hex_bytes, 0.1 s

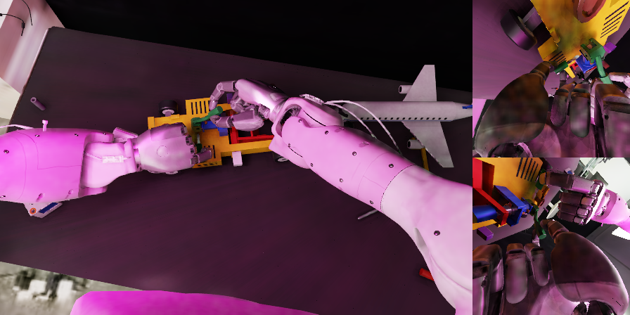R -48 674 309, -81 58 -10, 4 -12 -99, 12, tips -43 -86 195, -42 -105 195, -26 -78 97, -6 -81 91, 13 -87 80. L -80 732 240, 35 86 38, 83 -47 29, 12, tips -46 88 189, -47 108 190, -28 80 95, -8 83 91, 11 89 80. Camera 802, 0 95 30, 100 0 0

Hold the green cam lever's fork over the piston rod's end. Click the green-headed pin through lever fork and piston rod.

81580180C800800800FFF800800800800800800800800800800800800800800800800800800800800800FFF800800800800800800800800800800800800800800800
